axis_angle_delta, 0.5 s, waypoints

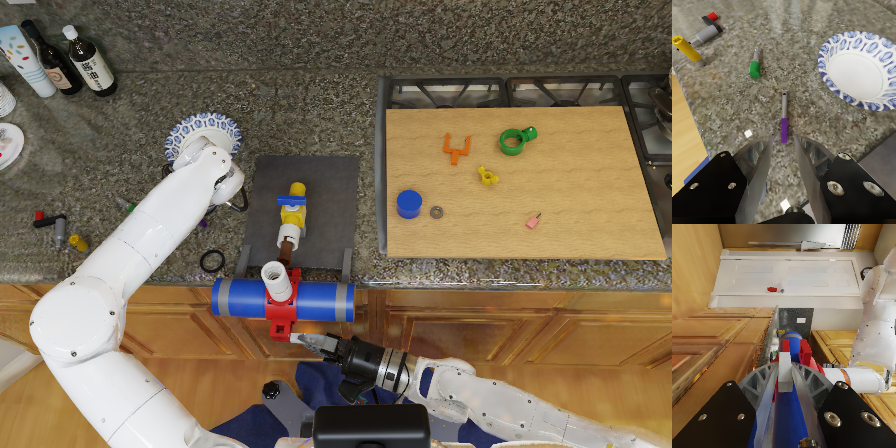R 277 127 52, 34 94 1, -1 -1 100, 14. L 570 377 69, 29 40 -87, 80 -59 0, 26. Camera -12 0 1031, 49 6 -87, 0 -100 -7

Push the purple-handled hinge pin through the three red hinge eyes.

right position: 0.0 -0.1 0.9; rotation: -0.38 -0.21 -0.90 0.3; gripper: 0.0
left position: 0.0 0.0 0.0
